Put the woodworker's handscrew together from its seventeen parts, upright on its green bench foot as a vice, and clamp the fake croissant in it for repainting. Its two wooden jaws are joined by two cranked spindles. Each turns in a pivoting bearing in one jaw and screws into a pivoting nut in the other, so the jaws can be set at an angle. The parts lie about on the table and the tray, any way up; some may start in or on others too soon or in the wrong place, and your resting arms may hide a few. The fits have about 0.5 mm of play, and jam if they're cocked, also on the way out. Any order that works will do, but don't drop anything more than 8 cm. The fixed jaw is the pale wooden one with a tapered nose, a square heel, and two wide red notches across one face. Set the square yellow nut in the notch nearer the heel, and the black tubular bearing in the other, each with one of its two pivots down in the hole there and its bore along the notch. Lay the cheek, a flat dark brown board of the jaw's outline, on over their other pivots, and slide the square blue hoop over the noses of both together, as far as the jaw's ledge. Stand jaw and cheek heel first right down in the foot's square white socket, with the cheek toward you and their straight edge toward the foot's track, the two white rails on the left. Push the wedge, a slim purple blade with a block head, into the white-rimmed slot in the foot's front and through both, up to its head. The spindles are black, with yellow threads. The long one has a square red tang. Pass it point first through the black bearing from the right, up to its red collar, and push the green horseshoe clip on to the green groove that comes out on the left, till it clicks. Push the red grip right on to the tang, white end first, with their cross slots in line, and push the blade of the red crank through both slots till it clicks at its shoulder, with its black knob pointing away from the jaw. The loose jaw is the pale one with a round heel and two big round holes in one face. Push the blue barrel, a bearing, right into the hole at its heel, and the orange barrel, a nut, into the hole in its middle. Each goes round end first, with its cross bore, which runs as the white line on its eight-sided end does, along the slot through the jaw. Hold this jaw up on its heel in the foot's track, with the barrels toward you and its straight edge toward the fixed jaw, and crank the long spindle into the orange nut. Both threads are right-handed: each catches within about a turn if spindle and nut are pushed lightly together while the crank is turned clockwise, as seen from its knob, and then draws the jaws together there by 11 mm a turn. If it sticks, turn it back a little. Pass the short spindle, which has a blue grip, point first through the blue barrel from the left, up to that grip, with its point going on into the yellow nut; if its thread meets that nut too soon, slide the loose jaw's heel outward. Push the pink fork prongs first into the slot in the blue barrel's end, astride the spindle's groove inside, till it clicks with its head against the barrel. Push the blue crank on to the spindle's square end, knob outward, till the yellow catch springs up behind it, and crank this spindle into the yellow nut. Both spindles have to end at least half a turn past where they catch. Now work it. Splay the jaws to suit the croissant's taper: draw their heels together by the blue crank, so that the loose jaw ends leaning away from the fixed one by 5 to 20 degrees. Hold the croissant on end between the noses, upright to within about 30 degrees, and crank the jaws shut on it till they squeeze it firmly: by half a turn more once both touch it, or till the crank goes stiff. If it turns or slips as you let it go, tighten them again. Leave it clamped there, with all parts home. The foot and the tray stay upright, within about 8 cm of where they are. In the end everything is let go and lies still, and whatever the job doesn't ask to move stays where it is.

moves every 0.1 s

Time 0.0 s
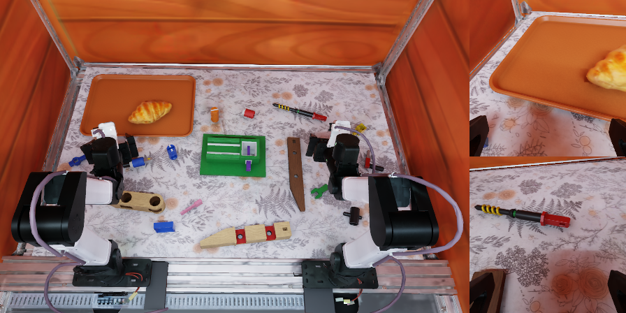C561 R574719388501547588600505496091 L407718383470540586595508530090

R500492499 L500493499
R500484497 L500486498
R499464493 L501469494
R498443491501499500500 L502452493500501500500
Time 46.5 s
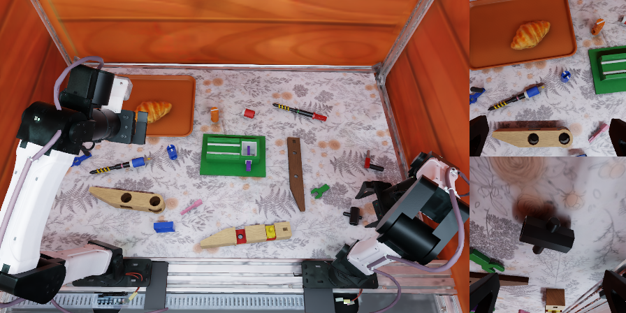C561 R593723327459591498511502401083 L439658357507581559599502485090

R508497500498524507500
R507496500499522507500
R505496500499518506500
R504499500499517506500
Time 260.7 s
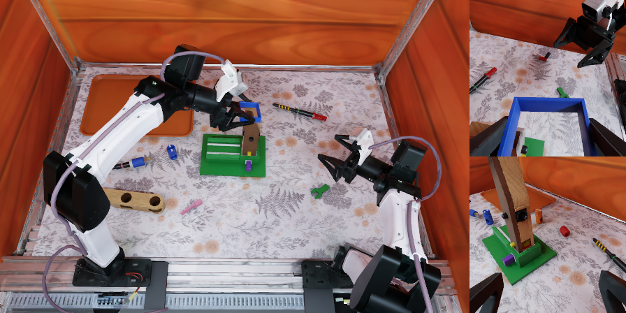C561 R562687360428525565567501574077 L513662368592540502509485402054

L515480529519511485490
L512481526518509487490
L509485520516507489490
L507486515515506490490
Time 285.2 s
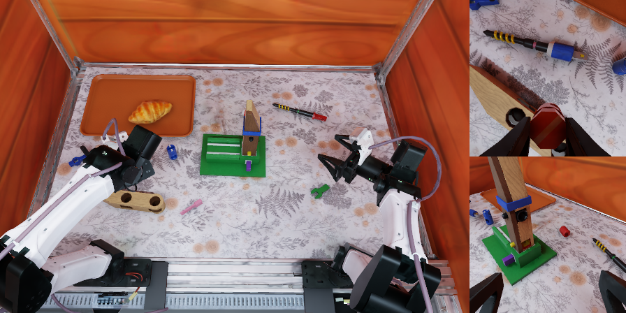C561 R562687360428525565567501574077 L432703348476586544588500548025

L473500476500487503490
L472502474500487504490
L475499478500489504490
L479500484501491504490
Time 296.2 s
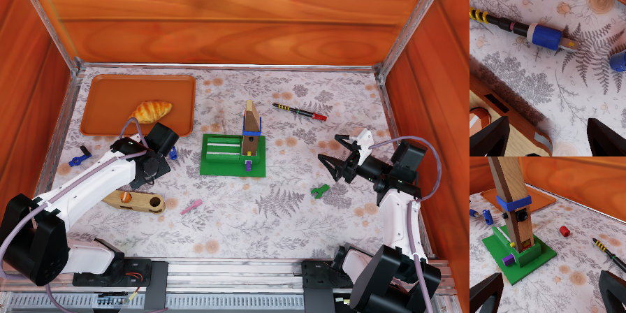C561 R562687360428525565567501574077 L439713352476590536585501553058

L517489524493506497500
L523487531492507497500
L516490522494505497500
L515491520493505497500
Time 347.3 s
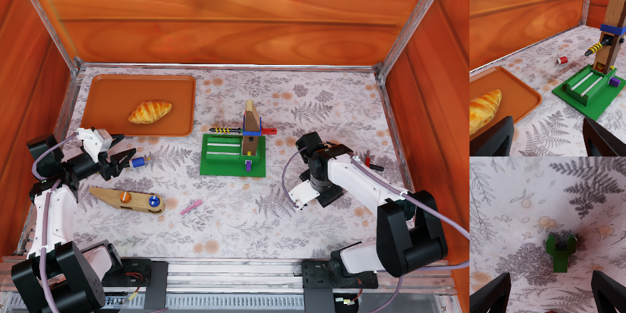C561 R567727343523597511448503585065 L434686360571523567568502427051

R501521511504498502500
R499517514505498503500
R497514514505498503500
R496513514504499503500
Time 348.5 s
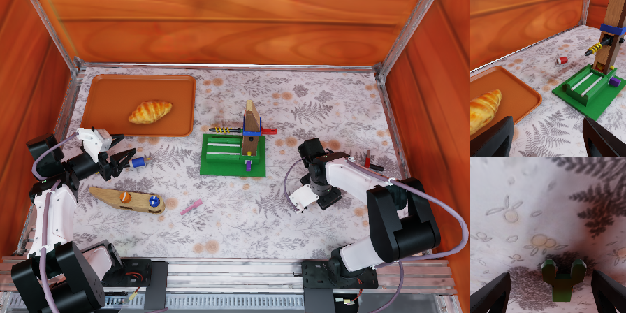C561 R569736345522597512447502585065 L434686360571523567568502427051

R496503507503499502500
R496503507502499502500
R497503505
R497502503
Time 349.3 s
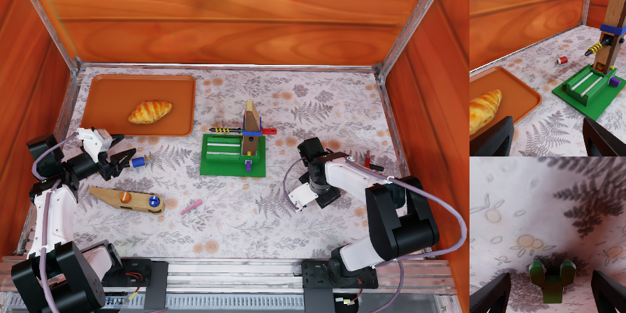C561 R568737347521597515446499584065 L434686360571523567568502427051

hold
R500500499500500500460
R500500499500500500460
R500500499500500500460
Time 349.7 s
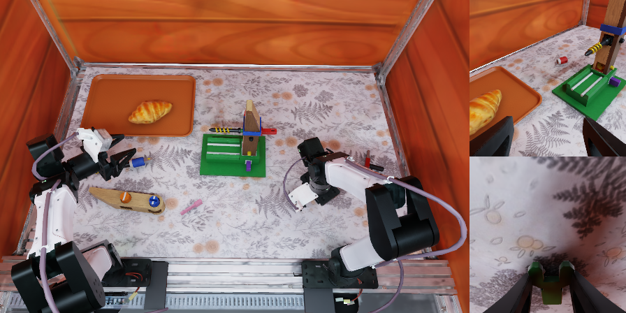C561 R568737347521597515446499584031 L434686360571523567568502427051

R500500499500500500469
R500500499500500500470
R500500499500500500470
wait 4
R500495499
R500490499
R500478499
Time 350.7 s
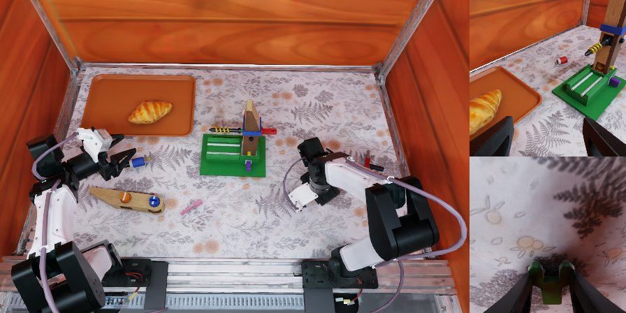C561 R568737347521597514446499584031 L434686360571523567568502427051

R500466499
R496457502499504502490
R492455503498507504490
R486462500494513506490
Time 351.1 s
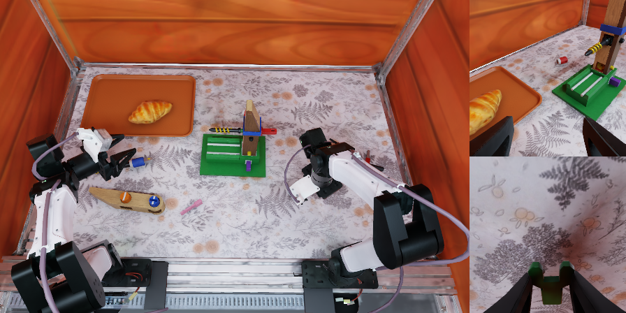C561 R567727349519597515448498585031 L434686360571523567568502427051

R482468494490519508490
R479473493488523510490
R476477491486525511490
R474478489485526511490
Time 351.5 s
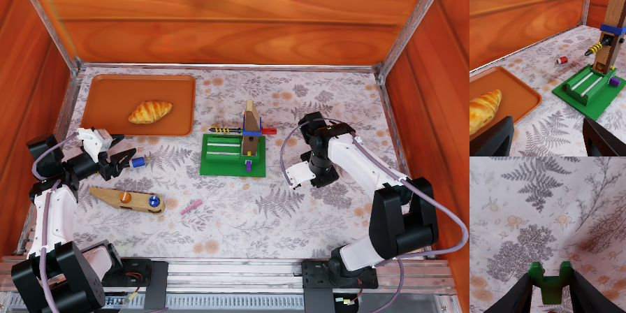C561 R561719351511599505465499594031 L434686360571523567568502427051

R473477489485526512490
R472476490485526512490
R472476490485526512490
R472476490484527512490
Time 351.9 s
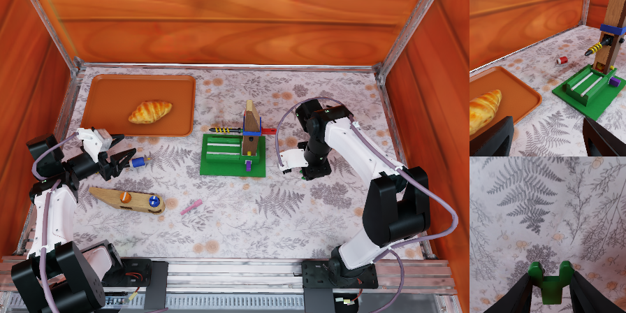C561 R553713351499600494487506599031 L434686360571523567568502427051

R472475491484527512490
R471475491484527512490
R471474492484527513490
R471474492484527513490
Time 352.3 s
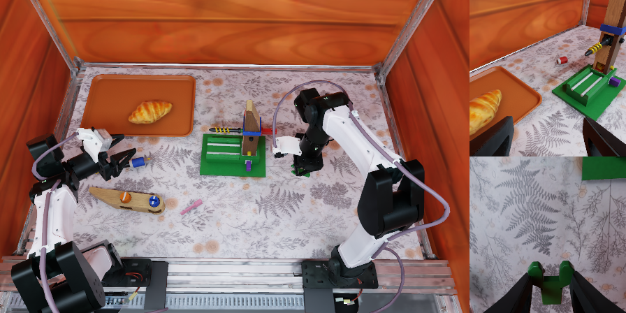C561 R546707351484598486509516598031 L434686360571523567568502427051

R471474492483527513490
R470473493483527513490
R470473494483527513490
R470472496483527513490
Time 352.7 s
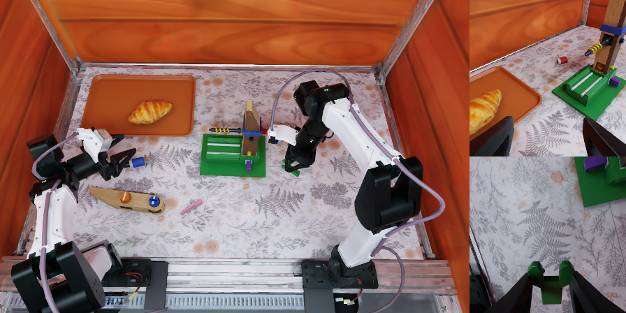C561 R538701351469593481528528592031 L434686360571523567568502427051

R470472497484527513490
R470472497484527514490
R469471498484527514490
R469469499484527514490
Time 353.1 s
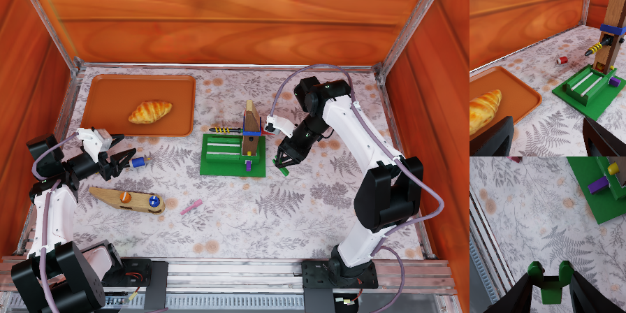C561 R531696351454586479545543578031 L434686360571523567568502427051

R468467502486527515490
R467466504487527515490
R466464505489526516490
R465461505491526516490
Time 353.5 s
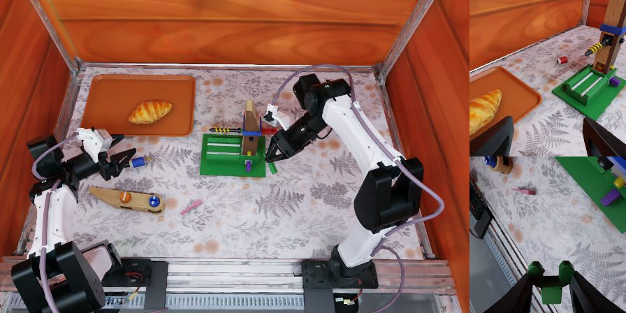C561 R524692352443580480557556560031 L434686360571523567568502427051

R465459505492526517490
R466460504491526517490
R466462505490525517490
R466462507491525517490
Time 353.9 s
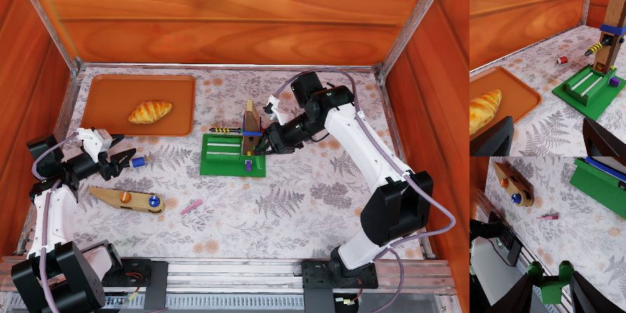C561 R516684352431571489563567539031 L434686360571523567568502427051

R466461508491525517490
R467460508492525518490
R467457510493525518490
R468457511493524518490
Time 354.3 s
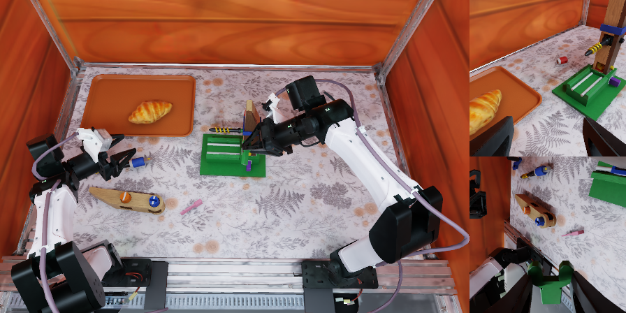C561 R507678352422562501562578513031 L434686360571523567568502427051

R469457512494524518490
R475462512496521515490
R482466512499518512490
R488470513502512509490
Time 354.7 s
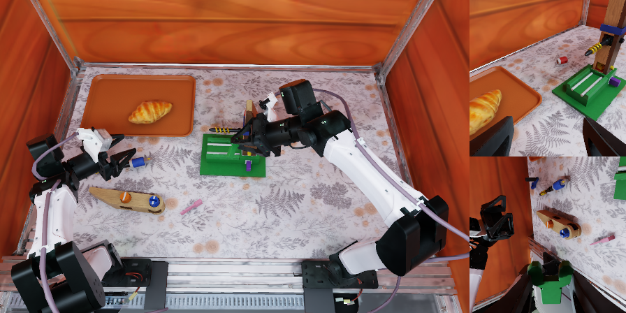C561 R501673353417555509555583495031 L434686360571523567568502427051

R493475511504508507490
R495478509505505506490
R496479507506504505490
R496480505507503504490
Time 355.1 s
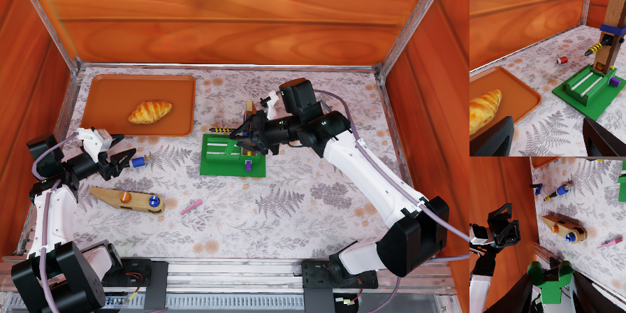C561 R500672355417554512553584491031 L434686360571523567568502427051

R496481505507502504490
R497482503506501504490
R498486503505501503490
R498491502503500502490
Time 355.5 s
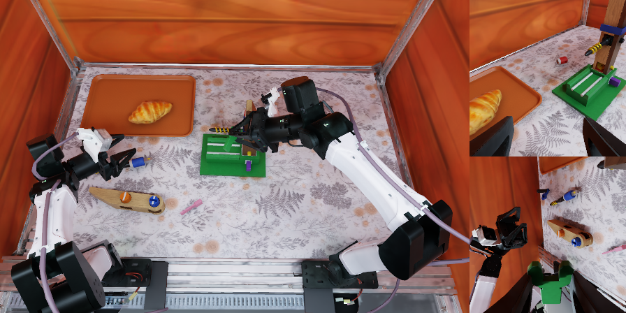C561 R499669355415551516551586494031 L434686360571523567568502427051

R498494501
R499497501
R499497500
R500498501
R500497501
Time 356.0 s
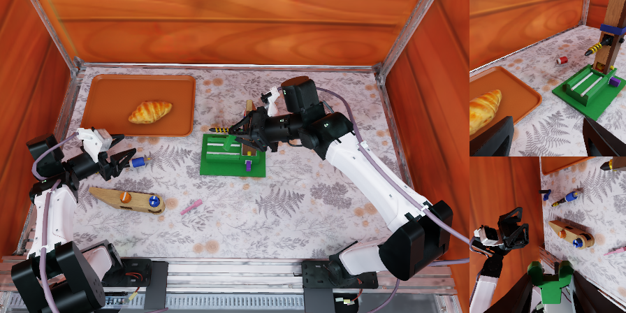C561 R499668356415550516550586495031 L434686360571523567568502427051

R500498500
R500499500
hold
hold
L503499498499500499492
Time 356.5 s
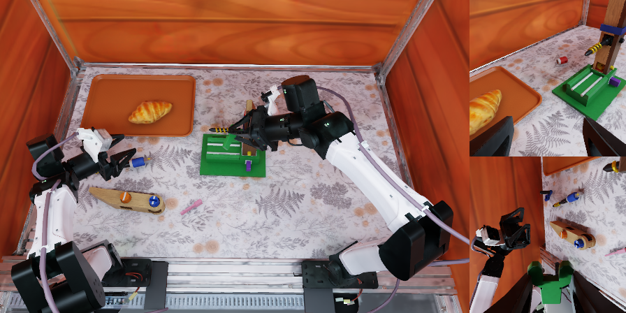C561 R499667356415550517550587496031 L434686360571523567568502427050

L507497496499499498492
L518494491498496495495
L527491486497494492500
L533488484497491490500
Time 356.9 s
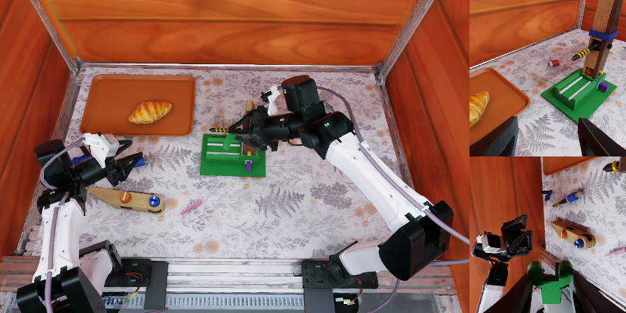C561 R499667356415550517550587496031 L439685356571522566568499427044

L531484487497488488500
L522486494497487489500
L519486496496485488500
L519485497496483488500
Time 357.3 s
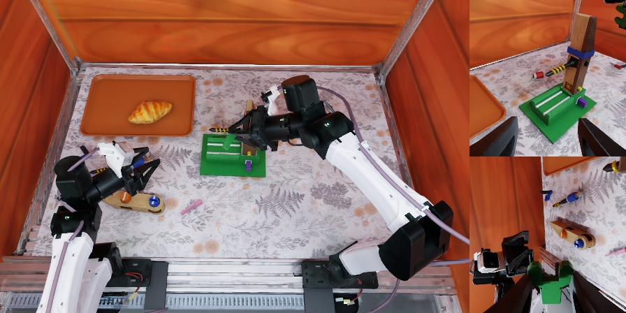C561 R499667356415550517550587496031 L454680347572516568570491429044

L514490499496485490500
L511490501496483489500
L509491503495481489500
L516491498495482489500
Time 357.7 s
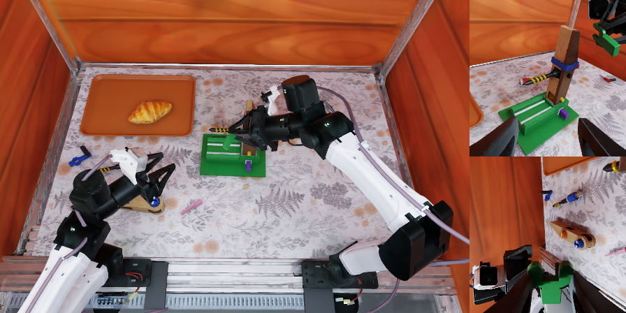C561 R499667356415550517550587496031 L462677343570512570571483432044

L514489498496480488500
L510488501495477488500
L508485503496476487500
L510480503497475486500
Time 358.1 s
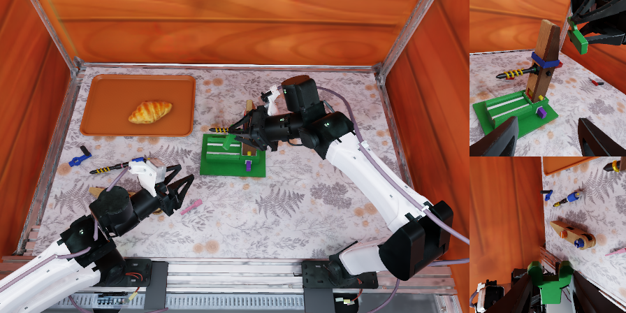C561 R499667356415550517550587496031 L475678335568514572572473436044

L513473503499474483500
L504467508502476483500
L504459510502476480500
L504455511502478478500
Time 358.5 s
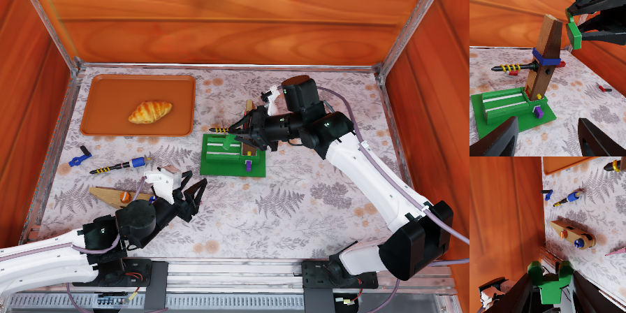C561 R499667356415550516550587496031 L482678333559514580579469447044

L512457504502482479500
L507465504502485482500
L503468509501487483500
L502470512501488484500
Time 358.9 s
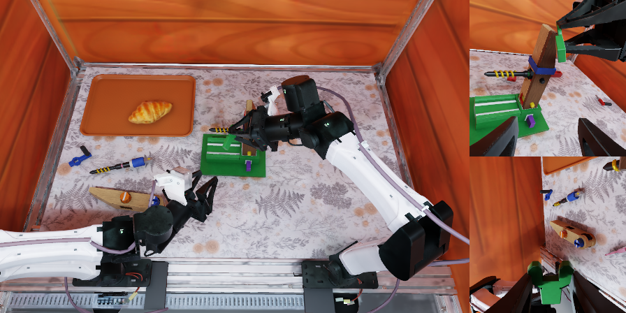C561 R499667356415550516550587495031 L487676333553512584581466453044

L505470511501490484500
L505472510501492486500
L504475508501493487500
L503478509501494488500
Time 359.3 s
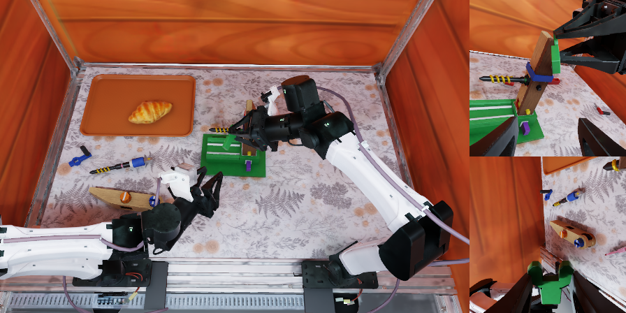C561 R499667356415550516550587495031 L490674335551510586582462456044

L502477511502494489500
L502479512502495490500
L500479511502495490500
L500479508502496490500
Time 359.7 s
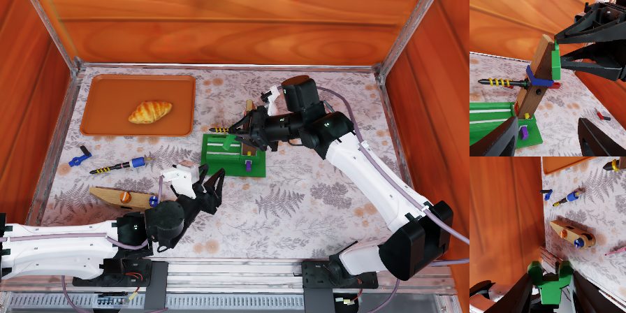C561 R499667356415550516550587495031 L491673336549509587582460458044

L500479505501497491500
L500480505501498492500
L500481504501498492500
L500484504501498493500
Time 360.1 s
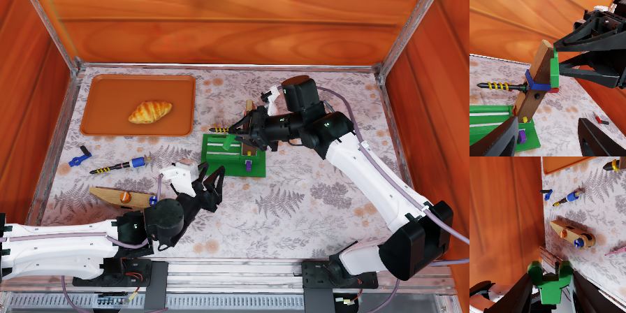C561 R499667356415550516550587496031 L491671337548507587581458459044

L500486503501498493500
L500490502501499495500
L499494502501499497500
L499498501
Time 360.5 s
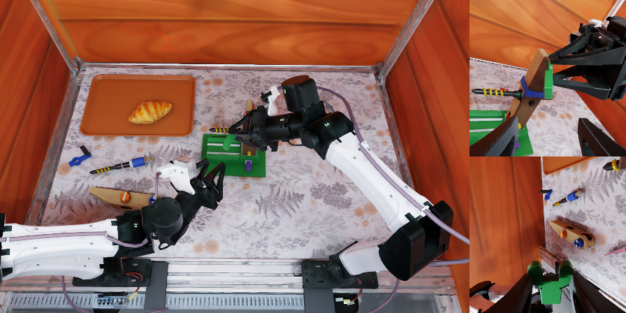C561 R499667356415550516550587496031 L491668338548504588579454459044

hold
hold
L500502500
L499502500
L499502500
L499502500
hold
L499502500
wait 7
